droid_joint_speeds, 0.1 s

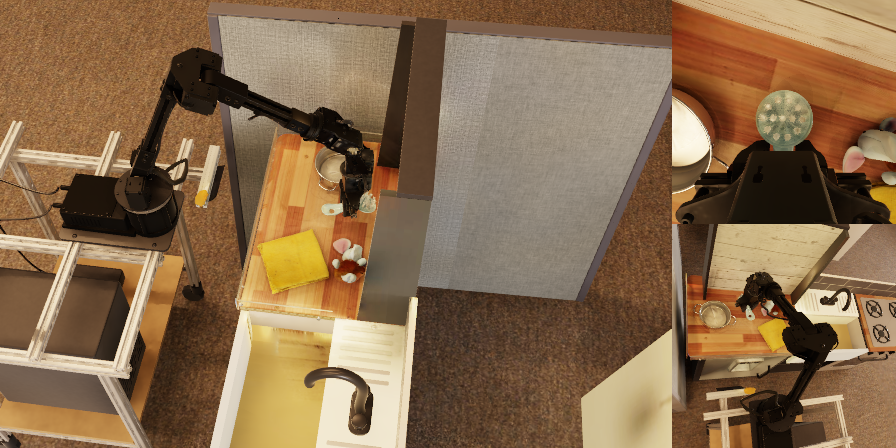R joints 8 25 9 1 58 -8, 346 54 40, -1 -1 -100, 30 -95 1, 20. Camera 449 -798 1209, -8 57 -82, 99 15 0

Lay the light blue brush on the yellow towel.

[0.00, 0.02, -0.01, 0.00, -0.01, 0.01, 1.00]
